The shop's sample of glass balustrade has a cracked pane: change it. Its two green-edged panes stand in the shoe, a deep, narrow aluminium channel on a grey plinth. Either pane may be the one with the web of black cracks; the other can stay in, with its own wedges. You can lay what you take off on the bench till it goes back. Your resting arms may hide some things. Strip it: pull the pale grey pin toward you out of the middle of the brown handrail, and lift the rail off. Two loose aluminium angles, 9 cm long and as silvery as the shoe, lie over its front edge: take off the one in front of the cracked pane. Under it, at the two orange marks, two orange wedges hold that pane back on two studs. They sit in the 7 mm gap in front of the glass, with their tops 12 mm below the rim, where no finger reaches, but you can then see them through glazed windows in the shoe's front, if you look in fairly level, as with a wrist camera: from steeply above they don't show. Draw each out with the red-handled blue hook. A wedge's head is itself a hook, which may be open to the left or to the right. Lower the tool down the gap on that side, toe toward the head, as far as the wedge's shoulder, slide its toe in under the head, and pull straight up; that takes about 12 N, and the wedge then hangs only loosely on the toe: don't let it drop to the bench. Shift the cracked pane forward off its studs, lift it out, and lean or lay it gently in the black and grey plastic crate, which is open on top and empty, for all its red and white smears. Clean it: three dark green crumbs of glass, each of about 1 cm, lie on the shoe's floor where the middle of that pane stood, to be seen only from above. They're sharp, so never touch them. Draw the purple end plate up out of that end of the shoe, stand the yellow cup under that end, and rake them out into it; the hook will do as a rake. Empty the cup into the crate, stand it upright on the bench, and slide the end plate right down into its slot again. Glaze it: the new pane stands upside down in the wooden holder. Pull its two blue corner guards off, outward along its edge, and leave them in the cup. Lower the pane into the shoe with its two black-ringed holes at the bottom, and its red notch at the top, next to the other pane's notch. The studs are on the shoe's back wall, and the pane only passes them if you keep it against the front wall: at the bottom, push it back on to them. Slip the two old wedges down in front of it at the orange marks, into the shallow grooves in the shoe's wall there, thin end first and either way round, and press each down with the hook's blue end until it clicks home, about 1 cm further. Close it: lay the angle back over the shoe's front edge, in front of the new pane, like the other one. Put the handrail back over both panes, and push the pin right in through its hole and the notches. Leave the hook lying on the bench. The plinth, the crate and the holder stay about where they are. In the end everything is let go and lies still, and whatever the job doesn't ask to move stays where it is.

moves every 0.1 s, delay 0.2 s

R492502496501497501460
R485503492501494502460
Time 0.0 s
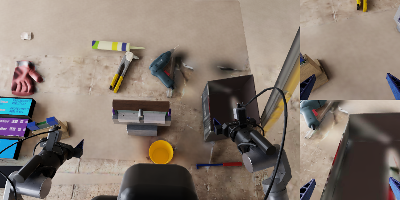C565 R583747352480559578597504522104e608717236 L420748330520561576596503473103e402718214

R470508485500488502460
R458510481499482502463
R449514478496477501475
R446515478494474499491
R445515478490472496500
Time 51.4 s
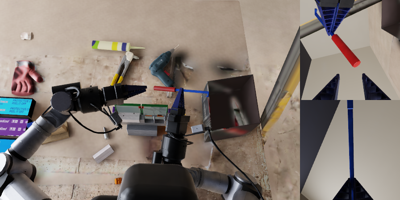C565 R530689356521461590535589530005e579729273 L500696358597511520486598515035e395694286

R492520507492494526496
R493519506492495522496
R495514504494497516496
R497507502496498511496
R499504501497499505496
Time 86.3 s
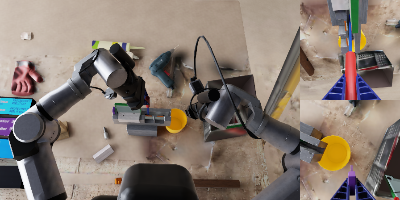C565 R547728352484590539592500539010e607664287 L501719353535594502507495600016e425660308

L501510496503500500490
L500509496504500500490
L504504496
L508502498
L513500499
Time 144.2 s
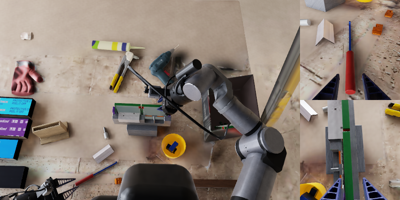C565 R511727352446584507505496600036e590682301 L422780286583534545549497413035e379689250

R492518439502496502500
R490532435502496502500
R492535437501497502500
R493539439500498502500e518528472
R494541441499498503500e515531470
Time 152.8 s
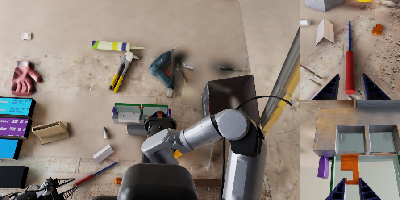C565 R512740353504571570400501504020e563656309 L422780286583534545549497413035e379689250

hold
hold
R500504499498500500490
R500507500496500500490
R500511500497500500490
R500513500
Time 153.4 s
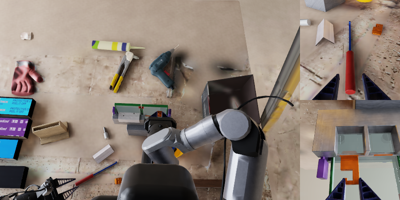C565 R512741353503573568400501504020e564657309 L422780286583534545549497413035e379689250

R500514499
R500512499
R500508499499501500516
R500504499499500500516
R499502499500500500510
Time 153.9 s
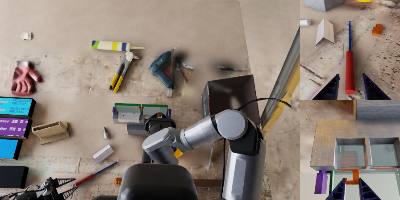C565 R512746353504574567400501504024e563659309 L422780286583534545549497413035e379689250

hold
hold
hold
hold
hold
hold
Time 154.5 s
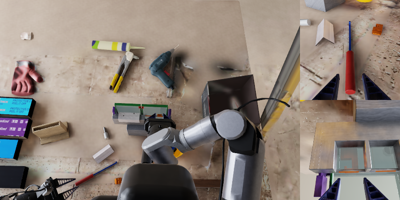C565 R512746353504574567400501504034e563659309 L422780286583534545549497413035e379689250

hold
R500492493
R499484486
R492488477492506507500
R486497471485512514500
R478510469482516518500
R475523467480518518500
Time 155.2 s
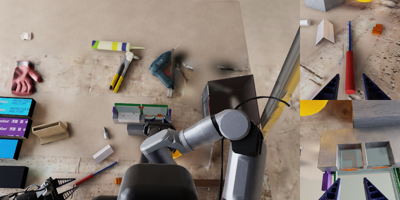C565 R509743344502581558401493514034e563659309 L422780286583534545549497413035e379689250

R470530462479518518500
R468531458478518518500
R467531455478517518500
R467530453478518518500
R469527452478518518500
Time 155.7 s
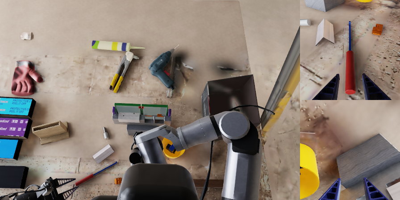C565 R493760320484597520421475556034e565672310 L422780286583534545549497413035e379689250

R471523454478517519500
R475519459479517519500
R479516463479518519500
R482514469480517520500e532544478
R485513473480517520500e534545472
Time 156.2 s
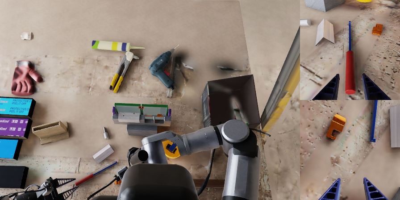C565 R480771299456590494450481584034e572690306 L422780286583534545549497413035e379689250

R489513479482517518500
R491513486485515515500
R495513493489510510500
R497512498493506507500
R499506500497503503500
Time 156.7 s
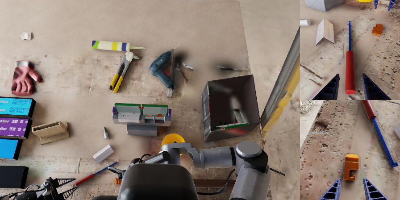C565 R474777289430569485477497597034e584706295 L422780286583534545549497413035e379689250

R502503500
hold
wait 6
R498510500 L505506503
R497521500 L510511506501500501500
R497525498 L515514509502500501500
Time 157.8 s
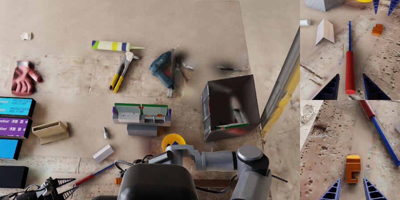C565 R473780289427567486479499598034e585710292 L423780286583534545549497413035e379690251

R497522499 L516515511
R498512499 L514513509
R500504499 L509511507501500500500
R499500499500501500466 L504506504501500500464
R499500499500501500466 L501501503501500500464
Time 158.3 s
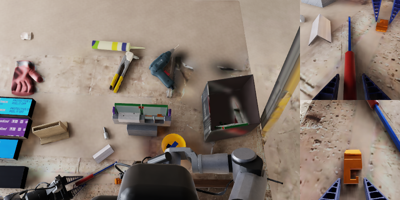C565 R472788289427567485480499598034e583713291 L429787290582534545548499412035e381695252

R499500499500500500481 L500500502501500501478
R499500500500500500481 L501500502500500500484
R499500500500500500481 L501500501500500500484
L500500501500500500484
hold
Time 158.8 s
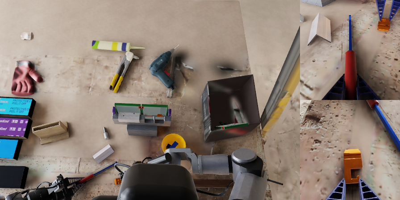C565 R472788289427567486480499598020e583713290 L430788290582534545548500412016e381696252

hold
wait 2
R500489500 L501489501
R500477500 L501478500
R505469513510495493490 L503469505506502509490
R511467525519491485490 L507466509511505517490
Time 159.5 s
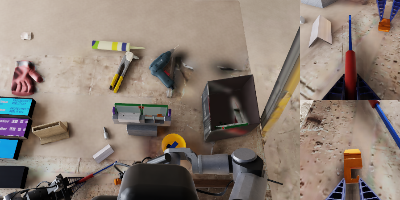C565 R472784289428568486481500598020e582710293 L429784290582535545548500412016e380689252

R514463536524488483490 L512464515513508521490
R519465539525485482490 L515468518515510524490
R523465542524484481490 L516469520516512524490
R524464541523483480490e483457519 L516471518516512523490
R524463541523482480490e484460514 L514472518515513521490
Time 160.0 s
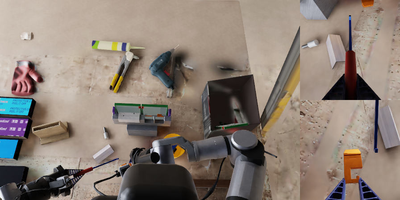C565 R483768307455589505455472585020e576692304 L432769298568557545525540412016e378663251

R522464539521481481490 L514474516514513520490
R521465538521481480490 L512475517514513519490
R522467538521483479490 L512475515512514517490
R519469535521483479490 L511475516513516517490
R516470534521483479490 L511475515513516516490
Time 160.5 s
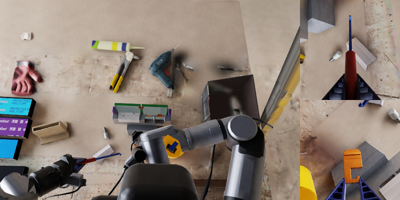C565 R495749328483593533419468549020e567672310 L436756308554570547483564425016e382647250

R512473533521483478490 L510474515512518516490
R510476531522484479490 L510472516512520517490
R507483528520487481490 L510471518513522516490
R505490523517488483490 L510471517513523515490
R503498518512492489490e482488498 L509471516512525515490
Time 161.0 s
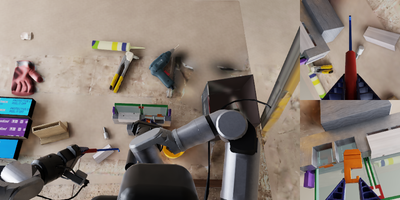C565 R500736346501576566401490513020e558661310 L440743316547576546440565454016e386639246

R503504513508496493490e485491498 L508471514510526513490
R502501508504498496490 L509467515509530512490e489520488
R502501502 L512462517510534513490e490518497
L513460519511534512490
L509465518510531511490
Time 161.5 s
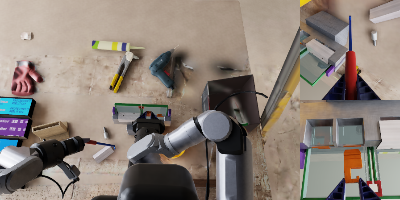C565 R501736352503566575400500504020e552658309 L444727323547581535412548508016e384642244

L507468515509530510490
L507469515508530509490
L507469514508530509490
L508469513508531509490
L508470512507531508490
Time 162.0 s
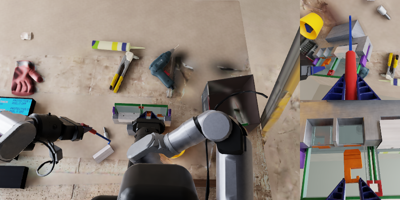C565 R501736352503566575400500504020e552658309 L447713329547586520423528558016e383648255

L508470512507531507490
L507471511508530507490
L508471510508530507490
L508476508506526505490
L507479507505522504490
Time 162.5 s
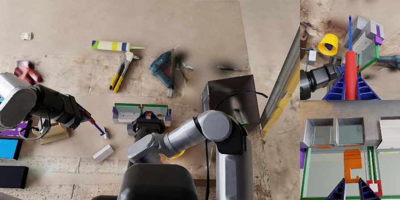C565 R501736352503566575400500504020e552658309 L451698334540592504472508596016e389649274

L504485505504518504490
L502486504504516504490
L501491503503512503490
L500494502503509503490
L500498501501505502490
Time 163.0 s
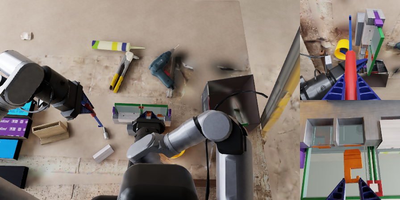C565 R501736352504566575400500504020e552658309 L454692336535593499501501600016e397641280

hold
hold
hold
hold
hold
